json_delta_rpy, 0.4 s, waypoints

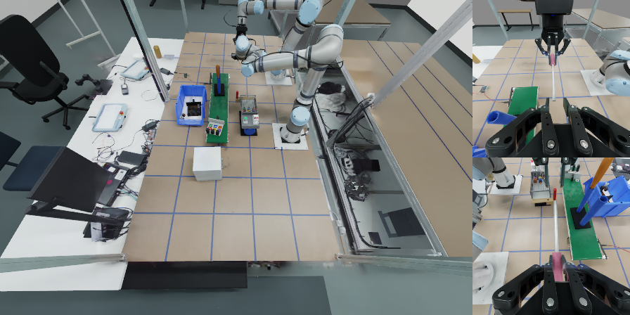R 396 -303 272, 1 46 -89, 100 -3 0, 20. L 398 -113 313, -2 -71 -71, -100 3 0, 33. Camera 461 1142 1032, -4 -49 -87, -100 0 5

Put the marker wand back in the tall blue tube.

{"right": {"position": {"x": 0.0, "y": 0.0, "z": -0.1}, "grip": 0.00}, "left": {"position": {"x": 2.9, "y": -35.7, "z": -40.5}, "rotation": {"roll": 0.1, "pitch": 0.1, "yaw": 0.1}}}
